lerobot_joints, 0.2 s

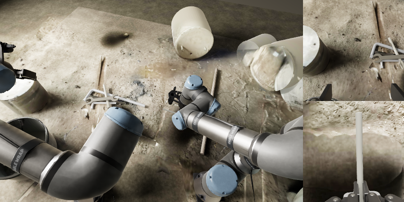R joints -55 -84 -133 -50 92 -34, 385 -187 98, 2 5 -100, 93 -36 0, 9. L joints -24 -66 -102 -89 64 63, 375 534 435, 48 1 -88, 0 -100 -2, 88. Camera -124 4 996, 56 -2 -83, -1 -100 1
{"right_j1.pos": -55.1, "right_j2.pos": -84.2, "right_j3.pos": -133.1, "right_j4.pos": -49.8, "right_j5.pos": 91.7, "right_j6.pos": -34.4, "right_grip.pos": 10, "left_j1.pos": -23.8, "left_j2.pos": -66.2, "left_j3.pos": -102.1, "left_j4.pos": -88.6, "left_j5.pos": 64.4, "left_j6.pos": 63.2, "left_grip.pos": 100}

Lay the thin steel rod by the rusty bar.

{"right_j1.pos": -66.0, "right_j2.pos": -80.6, "right_j3.pos": -139.6, "right_j4.pos": -50.0, "right_j5.pos": 89.8, "right_j6.pos": -46.9, "right_grip.pos": 0, "left_j1.pos": -23.8, "left_j2.pos": -66.2, "left_j3.pos": -102.1, "left_j4.pos": -88.6, "left_j5.pos": 64.4, "left_j6.pos": 63.2, "left_grip.pos": 100}
